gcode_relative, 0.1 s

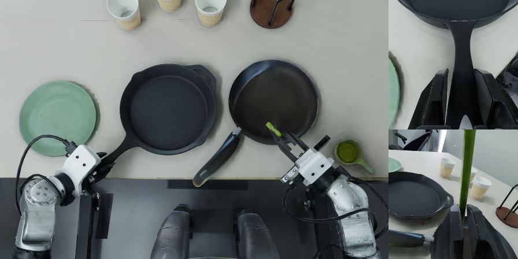R 287 -124 171, 74 67 -8, 67 -70 26, 6. L 248 219 65, 50 -52 -70, -72 -69 0, 25. Camera 149 8 865, 20 3 -98, 0 -100 -3

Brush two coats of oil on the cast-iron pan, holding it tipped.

T1 G91 G1 X-1.3 Y-7.2 Z0.1 A0.1 B0.0 C-0.6 S0.0
T2 G91 G1 X0.0 Y0.0 Z0.0 A0.0 B0.0 C0.0 S0.0
